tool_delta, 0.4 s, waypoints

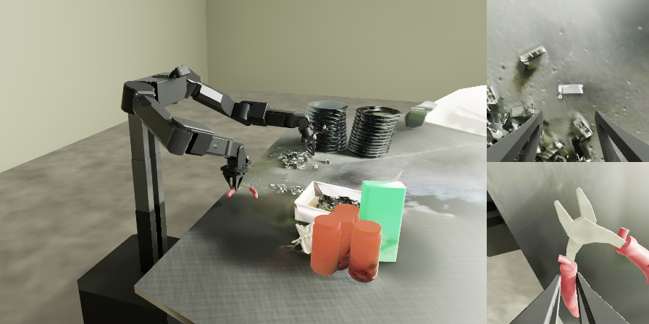R -35 713 1638, 0 100 0, 82 0 -58, 18. L 354 702 2079, 33 94 -6, -17 0 -98, 63. Camera 787, 0 34 94, 100 0 0

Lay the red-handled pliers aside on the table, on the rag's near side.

R369582499500499498482 L500500500500500500501
